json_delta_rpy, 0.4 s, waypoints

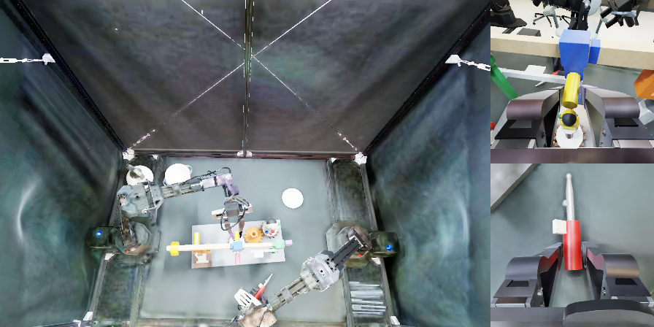R -206 -66 21, 42 -25 -87, -64 -76 -9, 20. L -13 28 207, -86 -19 -47, -22 98 2, 17. Camera -232 12 1256, 45 -1 -90, 1 -100 2

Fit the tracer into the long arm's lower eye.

{"right": {"position": {"x": 0.6, "y": -1.2, "z": -5.7}, "rotation": {"roll": -0.1, "pitch": 0.5, "yaw": -0.4}, "grip": 0.52}, "left": {"position": {"x": 2.1, "y": 0.1, "z": 1.0}, "rotation": {"roll": -0.2, "pitch": 0.6, "yaw": 0.3}, "grip": 0.05}}
